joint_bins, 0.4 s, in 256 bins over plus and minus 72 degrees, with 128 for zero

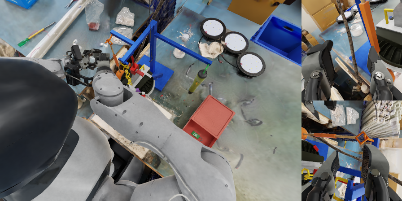R joints 47 -64 -8 -120 -24 -5 37, 351 135 483, 48 74 -47, 52 19 83, 32. L joints -108 -5 140 -122 35 12 36, 418 267 304, 82 -57 -1, -54 -77 -34, 45. Camera 190 -218 992, 25 18 -95, 58 -81 0

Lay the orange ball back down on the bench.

128 128 128 128 128 128 128 70 143 183 130 148 139 158 159 77
